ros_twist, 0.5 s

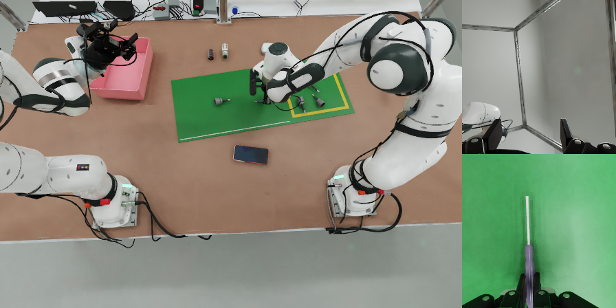R 429 -186 16, -1 -2 -100, 100 -8 0, 11. L 406 313 487, 14 -83 54, -9 54 84, 64. Camera -174 26 1018, 31 -2 -95, -4 -100 1

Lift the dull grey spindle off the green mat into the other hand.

right_twist: {linear: {x: 0.013, y: 0.010, z: 0.093}, angular: {x: 0.03, y: -0.02, z: 0.26}}
right_gripper: {position: 0.000}
left_twist: {linear: {x: 0.000, y: 0.000, z: 0.001}, angular: {x: 0.00, y: 0.00, z: 0.00}}
left_gripper: {position: 0.064}
